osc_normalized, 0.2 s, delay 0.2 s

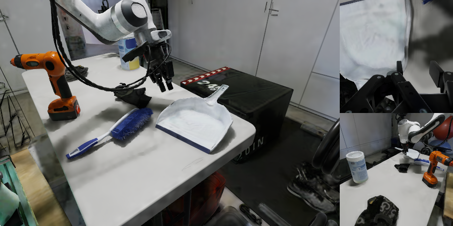R 626 -53 94, 1 -47 -88, -1 88 -47, 44. Camera 151 -583 450, 57 61 -55, 73 -69 -2

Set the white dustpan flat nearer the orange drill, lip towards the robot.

[0.001, -0.069, -0.122, 0.000, 0.000, 0.000, -0.02]
